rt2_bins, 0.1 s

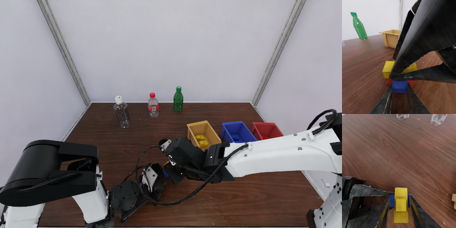R 218 10 69, 47 46 -76, 69 -72 -1, 40. L 197 27 32, 68 -71 -21, -72 -69 1, 26. Camera -80 6 575, 77 0 -63, 0 -100 0

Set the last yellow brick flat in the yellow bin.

0 128 128 128 128 128 128 146 128 128 128 128 128 128 255
